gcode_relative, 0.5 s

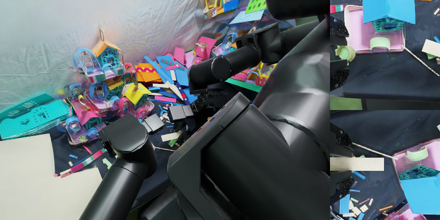R 209 -9 76, 19 18 -97, 89 -44 9, 25. L 248 210 90, -1 -10 -100, -99 13 0, 25. Camera 46 362 805, 32 -46 -83, -69 -71 13

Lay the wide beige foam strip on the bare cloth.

T1 G91 G1 X-46.1 Y29.8 Z-18.5 A-0.1 B3.0 C3.5 S23.2
T2 G91 G1 X24.0 Y-4.3 Z-13.8 A-1.2 B0.4 C1.6 S21.8
